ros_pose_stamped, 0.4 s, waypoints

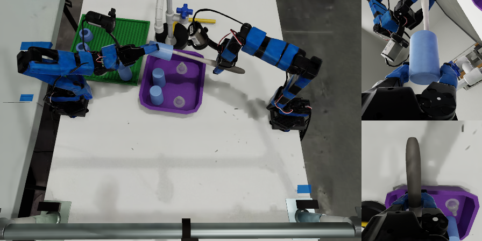R 90 -106 105, 9 19 -98, -99 9 -8, 11. L 100 76 176, 35 -93 8, 67 19 -72, 39. Camera -276 -11 672, 33 0 -94, 6 -100 2
right_pose: {position: {x: 0.0896, y: -0.1060, z: 0.1047}, orientation: {x: -0.674, y: 0.731, z: 0.039, w: 0.099}}
right_gripper: {position: 0.0109}
left_pose: {position: {x: 0.1002, y: 0.0761, z: 0.1762}, orientation: {x: 0.138, y: 0.662, z: -0.622, w: 0.394}}
left_gripper: {position: 0.0387}

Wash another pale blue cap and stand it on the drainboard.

right_pose: {position: {x: 0.0977, y: -0.1176, z: 0.1006}, orientation: {x: -0.682, y: 0.723, z: 0.039, w: 0.105}}
right_gripper: {position: 0.0000}
left_pose: {position: {x: 0.0991, y: 0.0753, z: 0.1749}, orientation: {x: 0.141, y: 0.663, z: -0.623, w: 0.391}}
left_gripper: {position: 0.0000}
